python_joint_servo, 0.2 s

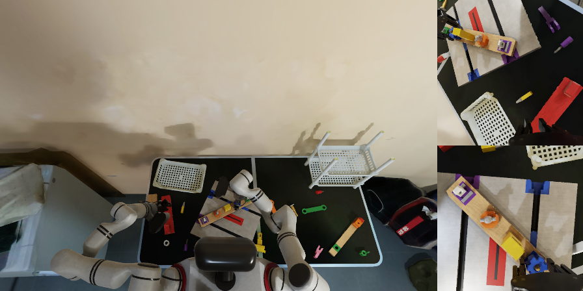R joints 66 119 -93 -66 -149 -109 152, 352 -76 111, 1 0 -100, 95 -31 1, 43. L joints -11 -57 109 111 100 58 -77, 321 268 151, 32 -30 -90, -64 63 -44, 18. Camera -12 21 1329, 50 0 -87, 0 -100 0
right.servo_j([1.159, 2.071, -1.616, -1.153, -2.595, -1.908, 2.656])
right.gripper.move(0.043)
left.servo_j([-0.186, -1.002, 1.909, 1.944, 1.743, 1.014, -1.336])
left.gripper.move(0.018)

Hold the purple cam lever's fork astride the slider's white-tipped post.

right.servo_j([1.184, 2.057, -1.593, -1.176, -2.580, -1.954, 2.667])
right.gripper.move(0.050)
